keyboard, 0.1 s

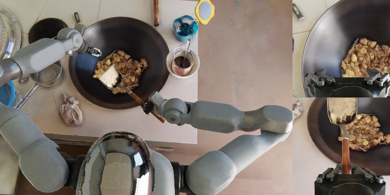R -6 1130 343, -43 82 37, 67 1 74, 20. L -274 1126 617, 9 94 33, 96 0 -28, 100. Camera 1211, 1 95 31, 100 -1 0

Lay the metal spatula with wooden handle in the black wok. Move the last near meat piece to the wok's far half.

R> d2 f3 w13 k1 e2 l1 x20 L> a20 r19 s10 q1 z2
